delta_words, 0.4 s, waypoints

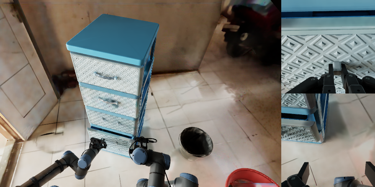R 76 1039 459, 7 88 47, 99 -1 -14, 88. L -223 1237 636, 20 55 81, 97 0 -24, 14. Camera 1601, 6 72 70, 100 -8 0

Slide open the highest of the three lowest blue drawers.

L left 29 up 1 near 114 tipaway 0 close 14
